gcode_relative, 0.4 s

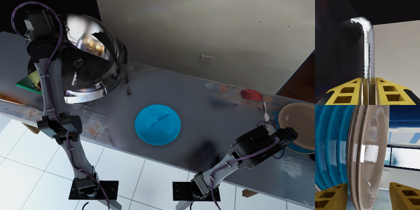R 234 -679 122, 45 -86 -24, 12 -21 97, 46. L 530 352 493, 95 20 -22, 24 -7 97, 12. Camera -166 -40 941, 56 -1 -83, 1 -100 2

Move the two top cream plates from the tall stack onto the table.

T1 G91 G1 X-0.5 Y-0.9 Z-0.8 A-0.2 B-0.2 C-0.1 S23.8
T2 G91 G1 X-2.0 Y0.3 Z-2.3 A0.3 B0.8 C-0.1 S0.0
